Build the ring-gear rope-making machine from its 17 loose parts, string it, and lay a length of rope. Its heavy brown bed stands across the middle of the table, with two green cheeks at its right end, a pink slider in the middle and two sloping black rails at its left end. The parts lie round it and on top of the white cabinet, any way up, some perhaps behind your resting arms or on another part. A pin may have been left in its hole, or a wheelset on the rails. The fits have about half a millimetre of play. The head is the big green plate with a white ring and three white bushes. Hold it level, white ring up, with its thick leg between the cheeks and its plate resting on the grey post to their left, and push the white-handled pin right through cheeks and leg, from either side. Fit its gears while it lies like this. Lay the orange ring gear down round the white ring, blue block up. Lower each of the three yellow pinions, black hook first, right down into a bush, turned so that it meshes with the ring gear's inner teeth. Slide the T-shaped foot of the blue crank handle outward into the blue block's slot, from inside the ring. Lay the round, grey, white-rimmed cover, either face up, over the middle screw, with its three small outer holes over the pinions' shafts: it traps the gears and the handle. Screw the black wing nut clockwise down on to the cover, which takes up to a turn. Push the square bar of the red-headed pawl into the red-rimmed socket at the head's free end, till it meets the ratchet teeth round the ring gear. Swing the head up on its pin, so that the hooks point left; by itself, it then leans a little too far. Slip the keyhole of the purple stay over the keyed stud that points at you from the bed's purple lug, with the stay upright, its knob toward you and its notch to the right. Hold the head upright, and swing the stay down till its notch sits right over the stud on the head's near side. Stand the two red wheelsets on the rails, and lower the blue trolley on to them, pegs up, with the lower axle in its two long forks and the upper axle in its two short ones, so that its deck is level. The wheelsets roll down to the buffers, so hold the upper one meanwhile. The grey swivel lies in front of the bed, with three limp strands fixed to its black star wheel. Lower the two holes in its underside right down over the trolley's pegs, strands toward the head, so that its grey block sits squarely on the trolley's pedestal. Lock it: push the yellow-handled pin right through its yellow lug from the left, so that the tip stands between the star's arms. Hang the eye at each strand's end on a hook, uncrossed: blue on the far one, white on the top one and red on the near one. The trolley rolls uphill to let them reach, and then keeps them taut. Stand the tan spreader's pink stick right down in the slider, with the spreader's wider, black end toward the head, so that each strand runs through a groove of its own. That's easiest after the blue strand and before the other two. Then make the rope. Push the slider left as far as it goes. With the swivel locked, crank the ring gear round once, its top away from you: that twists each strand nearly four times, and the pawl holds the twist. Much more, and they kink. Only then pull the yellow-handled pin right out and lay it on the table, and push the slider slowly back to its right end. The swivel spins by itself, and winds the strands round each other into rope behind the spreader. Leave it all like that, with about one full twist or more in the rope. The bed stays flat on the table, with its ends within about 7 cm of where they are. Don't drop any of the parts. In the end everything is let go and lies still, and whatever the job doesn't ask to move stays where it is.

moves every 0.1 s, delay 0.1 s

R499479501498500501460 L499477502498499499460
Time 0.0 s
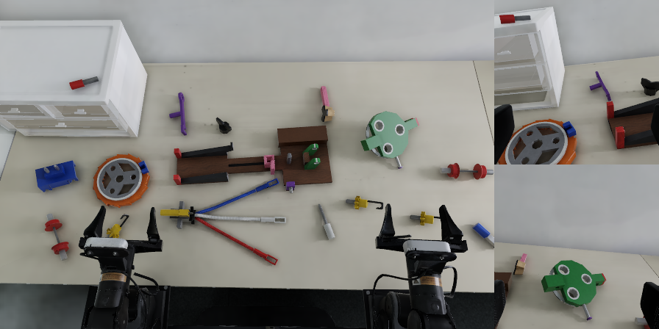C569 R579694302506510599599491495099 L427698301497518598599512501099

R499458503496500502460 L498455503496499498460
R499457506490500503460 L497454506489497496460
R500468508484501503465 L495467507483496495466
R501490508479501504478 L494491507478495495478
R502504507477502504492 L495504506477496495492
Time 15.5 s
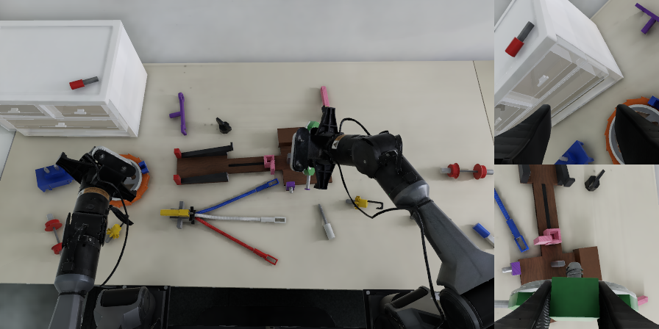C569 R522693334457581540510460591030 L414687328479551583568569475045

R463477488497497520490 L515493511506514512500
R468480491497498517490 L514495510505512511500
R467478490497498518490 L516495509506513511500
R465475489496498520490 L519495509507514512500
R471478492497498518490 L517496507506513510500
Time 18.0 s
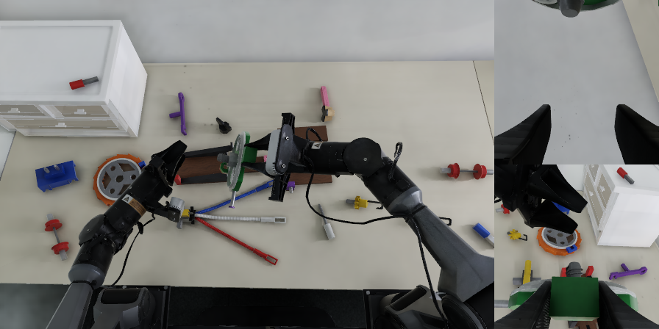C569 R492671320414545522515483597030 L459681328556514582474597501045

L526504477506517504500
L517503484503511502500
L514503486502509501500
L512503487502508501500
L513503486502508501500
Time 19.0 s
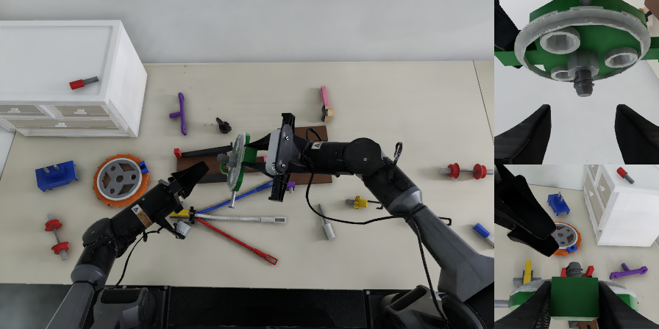C569 R492671320414545522516484597030 L470681318574510567469593520045

L507502492500505500500
L506502493500504499500
L504502495
L503501496
L502501497
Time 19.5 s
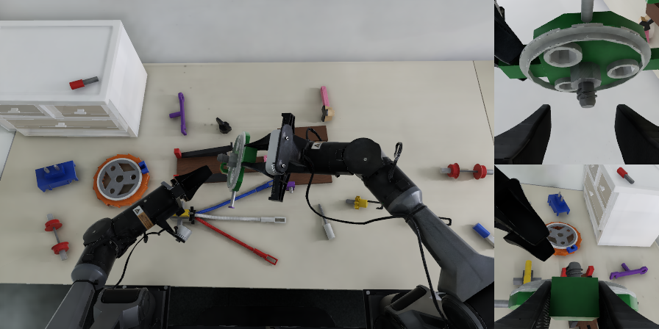C569 R492671320414545521516484597030 L472682316576510564469593522045

L502501497
L502501498
hold
hold
hold
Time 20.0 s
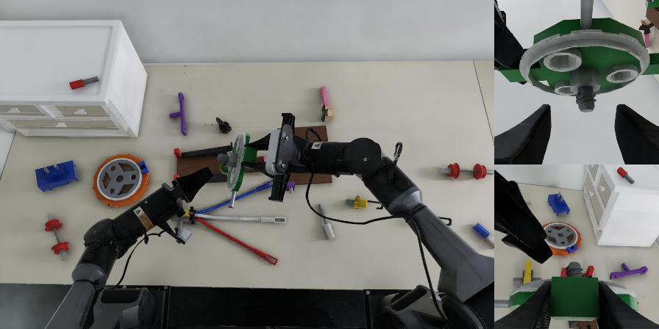C569 R492671320414545521516484597030 L472682316577510563470593522045

hold
hold
hold
L508502507499501499500
L515505512498501498500
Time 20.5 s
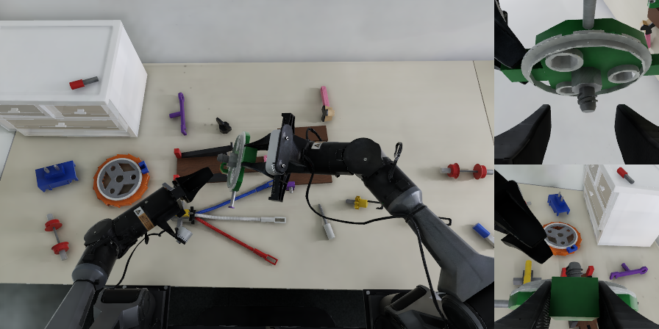C569 R492671320414545521516484597030 L473682316578509562471593522045

L515504515499501498500
L512502517500499498500
L510500515
L509499513
L507499512
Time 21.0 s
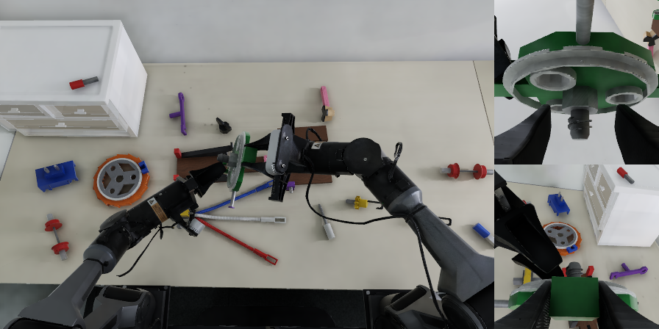C569 R492671320414545521516484597030 L479685320580508560475595519045

L506499511500499500500
L505499510
L505499509
L506499509
L505498508
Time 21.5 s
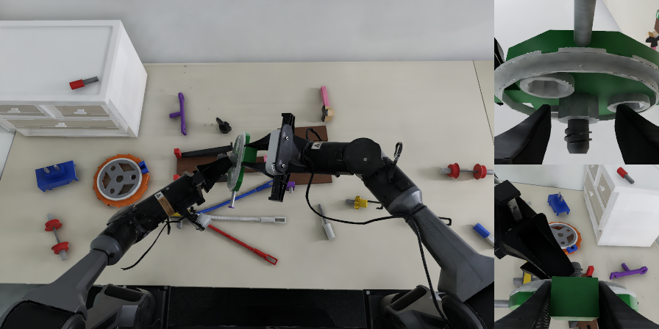C569 R492671320414545522516483597030 L482686323580508560476595519045

L502498506
L501498504
R499500498 L501499502
R500500498 L501498502
R500500498 L501498502
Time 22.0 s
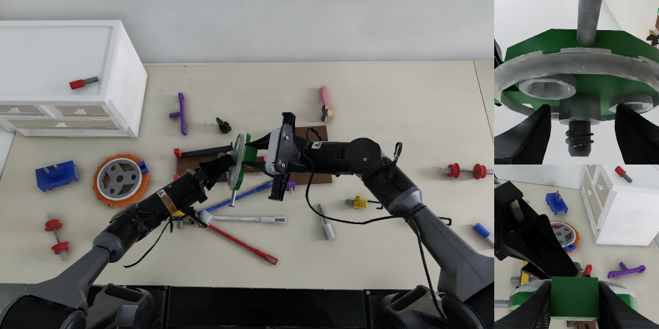C569 R492672321414546522516483597030 L483686324579508561476595519045

R500500498 L501499502
R499499498
hold
hold
L500501500500500500460
